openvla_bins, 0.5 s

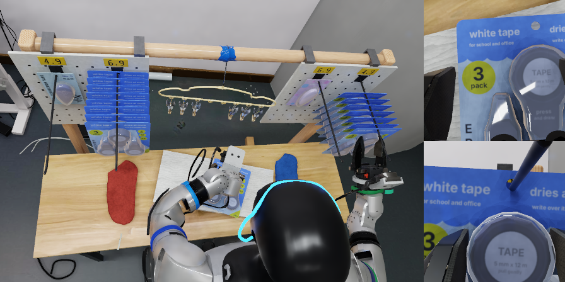R 393 -1 760, 0 -99 -15, 98 -3 17, 47. L 41 90 940, -2 -13 99, 94 34 6, 63. Camera 939, 19 -41 -89

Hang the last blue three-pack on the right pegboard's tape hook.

128 127 129 129 127 129 206 81 127 114 141 127 118 205
